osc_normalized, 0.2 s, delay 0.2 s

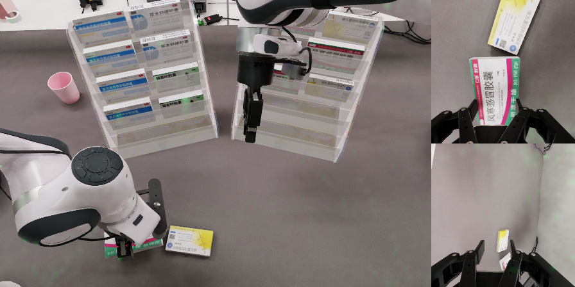R 348 -53 219, -64 9 -76, -77 1 64, 50. L 163 243 58, -6 15 -99, -97 -24 2, 69. Camera -23 2 799, 52 3 -86, 0 -100 -4

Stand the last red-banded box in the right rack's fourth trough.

[0.000, 0.000, 0.000, 0.000, 0.000, 0.000, -0.12, 0.061, -0.130, 0.056, -0.002, 0.004, 0.001, -0.54]
